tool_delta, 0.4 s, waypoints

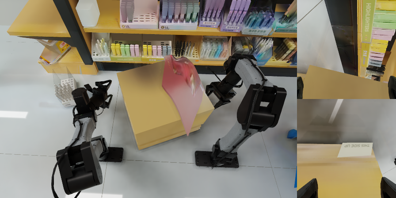R 306 727 404, -35 91 -22, 43 -5 -90, 69. L -201 714 470, 43 32 84, 12 -95 30, 93. Camera 857, 0 87 50, 100 0 0

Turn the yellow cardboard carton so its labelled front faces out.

R484505517494488515499 L482515499483495492499
